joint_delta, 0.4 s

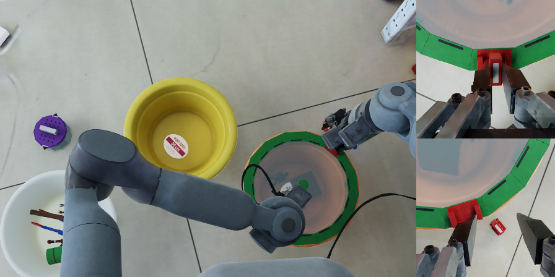R joints -20 31 -44 90 -17 5 -55, 409 -274 156, 7 21 -97, 83 53 17, 45. L joints 6 -84 83 -101 -129 26 -72, 192 -99 144, 4 -4 -100, -71 -70 0, 12. Camera 112 53 1433, 23 -1 -97, -6 -100 0

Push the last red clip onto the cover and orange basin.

R589671427230343823473501 L500500500500500500500488
